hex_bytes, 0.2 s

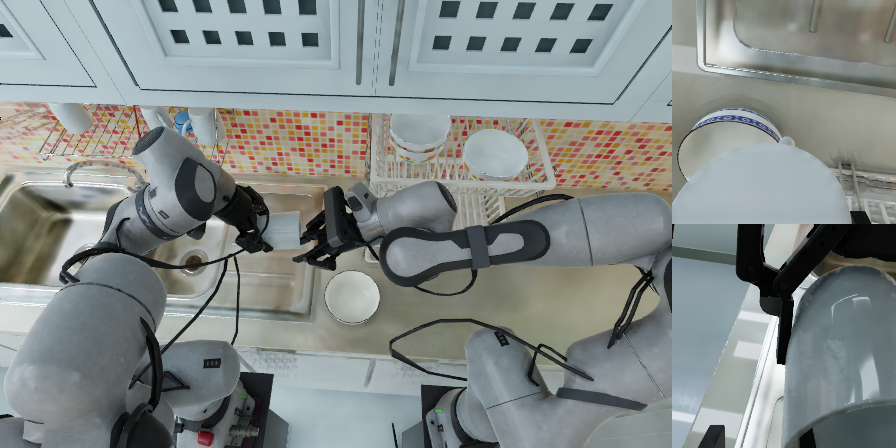R -97 785 413, -84 54 -2, -7 -7 100, 37. L -169 790 459, 42 91 1, -7 2 100, 80. Camera 1105, -1 85 52, 100 2 0

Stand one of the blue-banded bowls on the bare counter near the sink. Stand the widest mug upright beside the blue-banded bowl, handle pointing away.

7FE7FD8188008008009638008008008008008008ED
